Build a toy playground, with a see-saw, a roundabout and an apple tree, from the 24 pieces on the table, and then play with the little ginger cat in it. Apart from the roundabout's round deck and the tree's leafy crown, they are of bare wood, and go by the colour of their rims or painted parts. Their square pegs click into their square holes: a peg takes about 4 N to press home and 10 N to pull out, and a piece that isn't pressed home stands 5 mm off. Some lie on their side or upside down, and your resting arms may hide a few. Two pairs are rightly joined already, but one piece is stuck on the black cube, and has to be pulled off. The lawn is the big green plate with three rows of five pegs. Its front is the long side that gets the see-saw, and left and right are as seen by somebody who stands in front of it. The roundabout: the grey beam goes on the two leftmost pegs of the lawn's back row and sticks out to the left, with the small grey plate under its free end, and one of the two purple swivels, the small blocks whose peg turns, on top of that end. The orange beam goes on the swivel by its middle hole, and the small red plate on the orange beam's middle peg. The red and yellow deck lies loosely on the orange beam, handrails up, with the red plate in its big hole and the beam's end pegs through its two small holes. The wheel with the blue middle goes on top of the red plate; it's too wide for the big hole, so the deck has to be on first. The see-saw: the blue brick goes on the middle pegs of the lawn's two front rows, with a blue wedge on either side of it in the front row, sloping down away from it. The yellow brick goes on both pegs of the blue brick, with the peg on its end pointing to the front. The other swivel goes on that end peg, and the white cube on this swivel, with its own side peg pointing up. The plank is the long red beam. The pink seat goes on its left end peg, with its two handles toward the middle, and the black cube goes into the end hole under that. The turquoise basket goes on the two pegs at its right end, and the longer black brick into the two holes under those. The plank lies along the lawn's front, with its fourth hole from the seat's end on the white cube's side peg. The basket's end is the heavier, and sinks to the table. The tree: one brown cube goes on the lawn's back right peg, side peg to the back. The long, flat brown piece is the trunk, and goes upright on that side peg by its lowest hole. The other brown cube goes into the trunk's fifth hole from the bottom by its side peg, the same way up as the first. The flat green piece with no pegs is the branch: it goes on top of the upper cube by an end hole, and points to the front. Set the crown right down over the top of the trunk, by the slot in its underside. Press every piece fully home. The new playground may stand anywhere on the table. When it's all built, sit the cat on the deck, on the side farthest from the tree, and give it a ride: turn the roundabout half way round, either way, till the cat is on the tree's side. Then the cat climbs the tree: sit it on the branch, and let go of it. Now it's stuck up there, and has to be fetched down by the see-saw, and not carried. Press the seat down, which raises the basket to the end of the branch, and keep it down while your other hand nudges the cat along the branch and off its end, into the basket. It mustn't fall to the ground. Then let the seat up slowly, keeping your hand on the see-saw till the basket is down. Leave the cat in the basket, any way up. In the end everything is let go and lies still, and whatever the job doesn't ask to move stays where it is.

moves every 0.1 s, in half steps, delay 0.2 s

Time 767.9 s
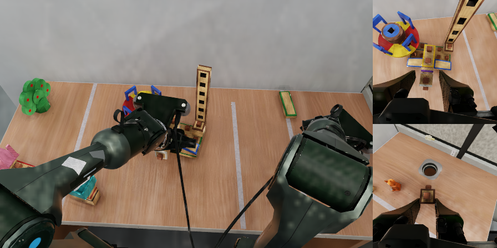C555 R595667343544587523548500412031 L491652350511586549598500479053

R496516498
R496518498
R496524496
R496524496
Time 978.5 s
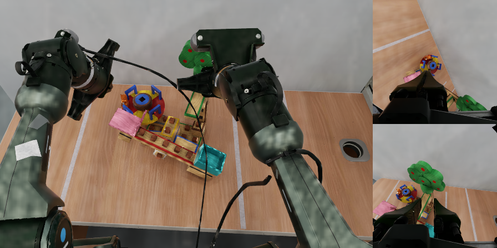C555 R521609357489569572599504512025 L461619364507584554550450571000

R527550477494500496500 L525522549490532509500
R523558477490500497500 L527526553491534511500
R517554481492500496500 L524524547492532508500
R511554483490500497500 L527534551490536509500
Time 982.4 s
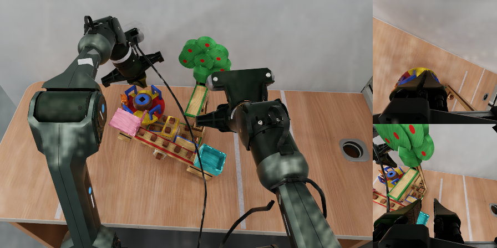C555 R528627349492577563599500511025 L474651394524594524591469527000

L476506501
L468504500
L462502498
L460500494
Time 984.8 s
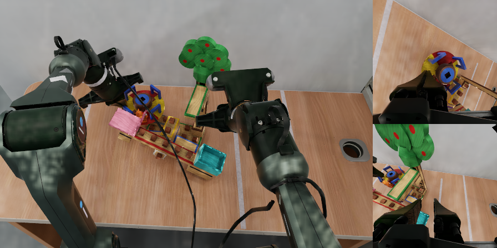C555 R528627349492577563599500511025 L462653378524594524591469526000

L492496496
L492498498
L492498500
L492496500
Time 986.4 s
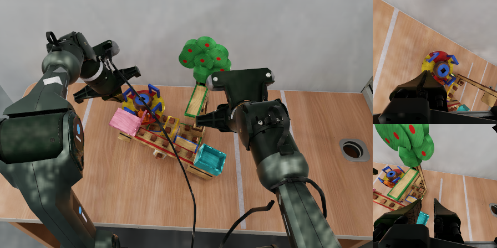C555 R528627349492577563599500511025 L461644377524593528591469526000

L498498496
L498498496
L498498496
hold
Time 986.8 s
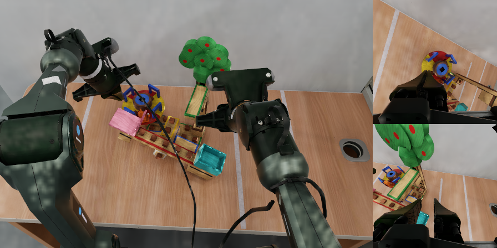C555 R528627349492577563599500511025 L461644377524593527591469526000

hold
hold
hold
hold
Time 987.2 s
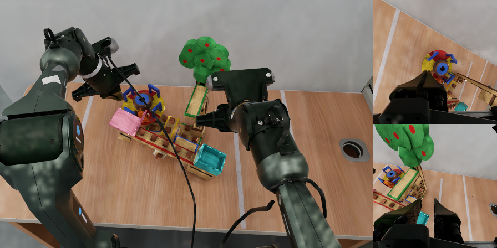C555 R528627349492577563599500511025 L461644376524594526591469527000

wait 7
L504488504
L506476506502500500500
L511470515506500500500
L515472523506502500500
L524478537506502500500
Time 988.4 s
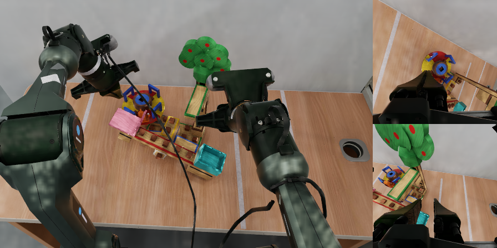C555 R528627349492577563599500511025 L461641378523593528591469527000

L535484548
L541502552
L541510550
L532514536
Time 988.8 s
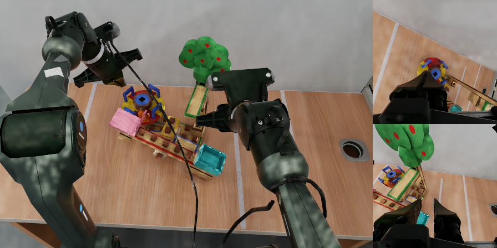C555 R528627349492577563599500511025 L464637385523592531591468526000

L527518527
L525520521496502500500
L523520521
L521518519
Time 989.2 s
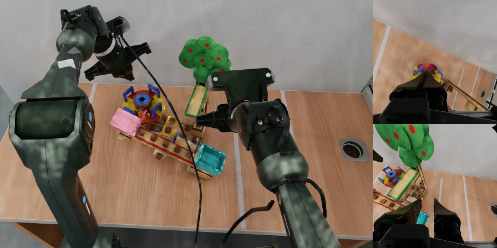C555 R528627349492577563599500511025 L468639391523593530591469526000

L519516511496502500500
L516518507
L514518507496502500500
L514520505494502500500
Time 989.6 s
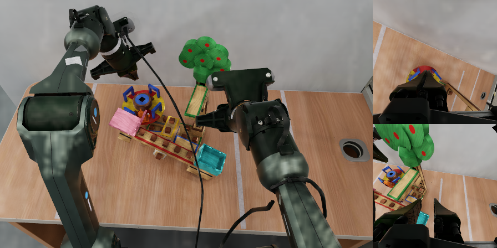C555 R528627349492577563599500511025 L470642393523593528591469527000

L512518507
L512514503
L510508501
L510506499
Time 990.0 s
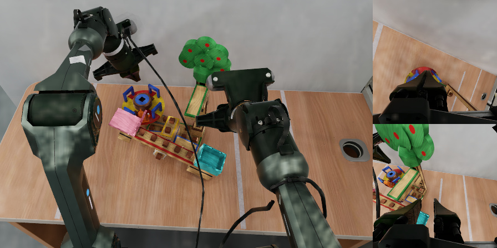C555 R528627349492577563599500511025 L470644394523594526591470528000

L510504499
L510504499
L510504499
L508504500
L504502500
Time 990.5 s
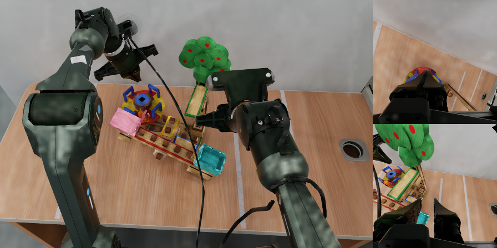C555 R528627349492577563599500511025 L471645394523594526591470527000

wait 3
L500518502
L500536502
L500544502
L500544502
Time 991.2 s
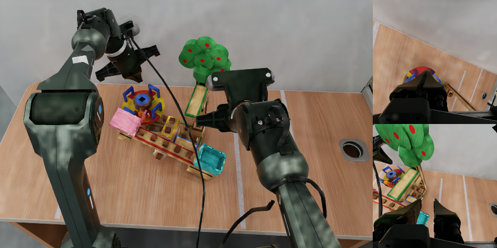C555 R528627349492577563599500511025 L472646394523594525591470527000

L496528502
L492516502
L486506501
L482502499
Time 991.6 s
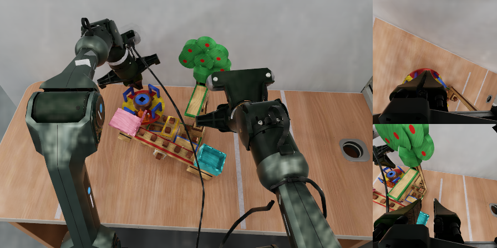C555 R528627349492577563599500511025 L471652393522594525592471527000

L476500495
L472500491
L469496488
L467494486
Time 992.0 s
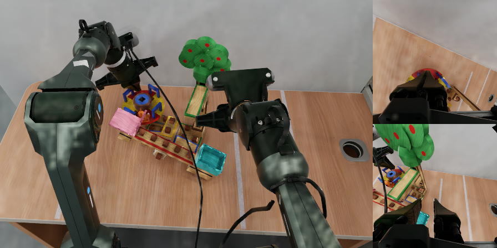C555 R528627349492577563599500511025 L469654392523595524592471527000

L467492482506496498500
L469492480506496498500
L473492477
L475492475
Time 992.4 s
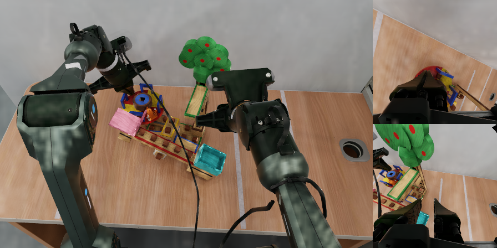C555 R528627349492577563599500511025 L465654389523594524592471527000

L477492473
L478494471
L481494473
L483496475
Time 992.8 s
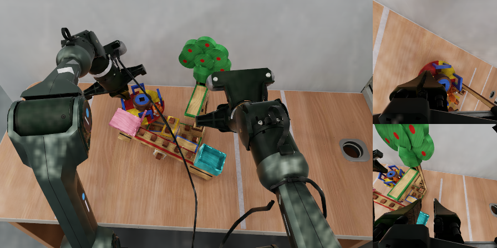C555 R528627349492577563599500511025 L463653384524594524591470527000

L489494485
L495492486
L495492486
L495492490
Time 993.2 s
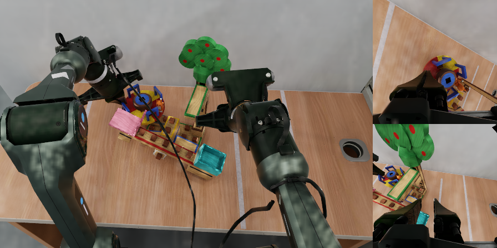C555 R528627349492577563599500511025 L461654381523594524592470527000

L497494490
L497494488
L499494488
L499494488
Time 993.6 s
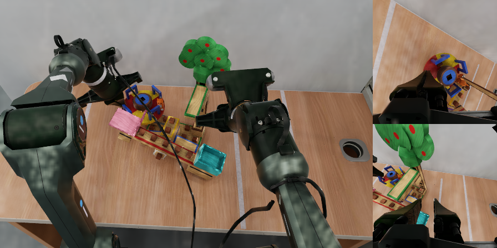C555 R528627349492577563599500511025 L461653379523594524592470527000

L498492494
L498492496
L498494500
L498494500
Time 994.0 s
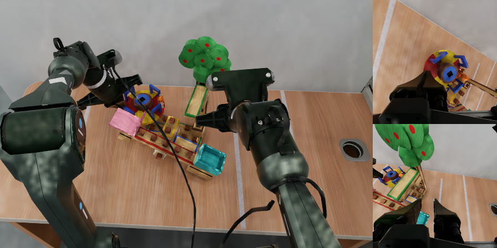C555 R528627349492577563599500511025 L461653377523594524592470527000

L498494500
L498494500
L498494502
L498496502
hold
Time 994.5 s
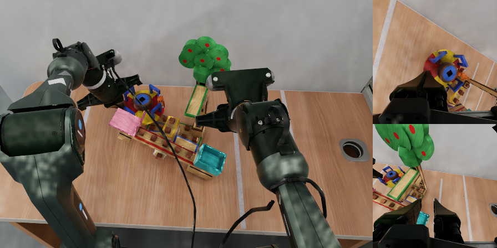C555 R528627349492577563599500511025 L461653377524594526591470527000

L498480500500500500500
L498462498
L500448498
L500444496
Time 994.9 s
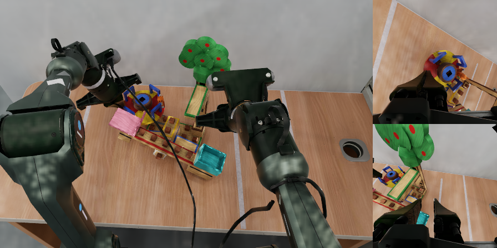C555 R528627349492577563599500511025 L461651377524593527591469527000

L498464494
L498484494
L496496494
L496498494
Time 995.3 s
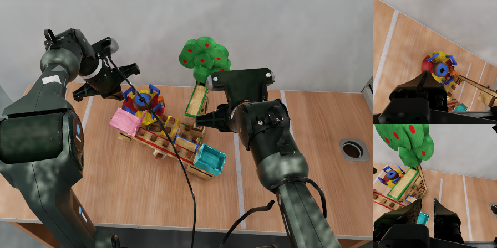C555 R528627349492577563599500511025 L461644377525593528591468527000

L496498496
L496498496
L498498496
hold
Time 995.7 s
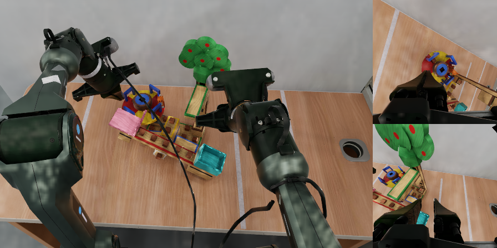C555 R528627349492577563599500511025 L461644377524593527591469527000

hold
hold
hold
R498476504508500502500
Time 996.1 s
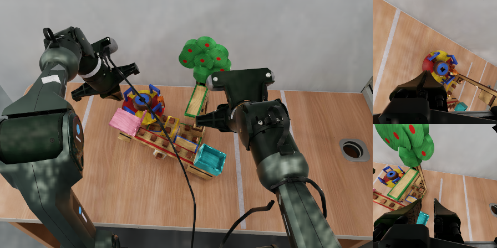C555 R528627349492577563599500511025 L461644377524594526591469527000

R496450508514500501500
R493422512522500503500
R491400515528500507500
R493406510526500505500
R488408509524500505500 L494490500502500502500
R482406509522500507500 L488478501504498504500
